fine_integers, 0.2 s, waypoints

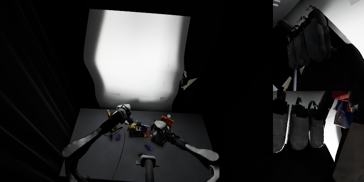R 511 -85 81, -9 80 -59, -100 -8 4, 23, tips 31 99 74, 33 49 80, 25 75 10, 40 75 -2, 55 74 -17. L 501 84 274, -2 -78 -62, 95 18 -26, 37, tips 34 -105 71, 35 -42 73, 16 -73 11, 30 -72 -4, 44 -72 -18. Camera -44 45 1166, 68 1 -73, 5 -100 3
51055,-8514,8139,-17243,16290,9187,2296,3132,9931,7427,3290,4931,7951,2487,7485,992,4010,7470,-172,5507,7423,-1741,50122,8360,27385,14469,19880,-9725,3736,3395,-10528,7055,3461,-4200,7286,1629,-7282,1098,3036,-7240,-365,4399,-7192,-1770

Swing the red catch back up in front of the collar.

51354,-8514,8714,-17109,16219,9156,901,3129,9939,7421,3290,4964,7941,2487,7484,991,4010,7470,-173,5511,7424,-1736,50128,8364,27376,14475,19881,-9709,4267,3405,-10458,7041,3464,-4284,7259,1628,-7282,1097,3038,-7240,-363,4398,-7192,-1770
